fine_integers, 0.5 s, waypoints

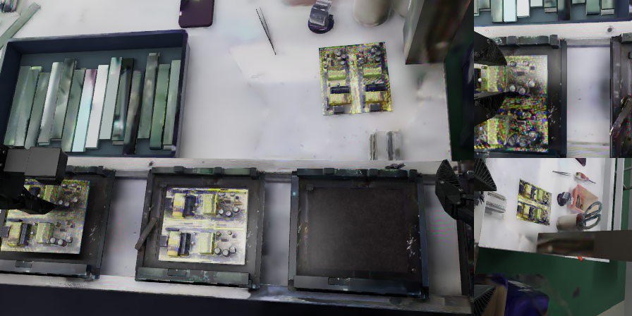R 366 -220 210, 80 12 -59, 15 -99 0, 108. L 325 471 125, 0 0 -100, -100 2 0, 36. Camera 145 -3 860, 31 18 -93, 5 -98 -17
36552,-21991,21011,-27384,-2027,-13871,10800,32454,47147,12463,22014,-22377,-36,3572

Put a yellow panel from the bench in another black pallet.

36552,-21991,21011,-27384,-2027,-13871,10800,32657,47501,11936,22057,-22374,46,0
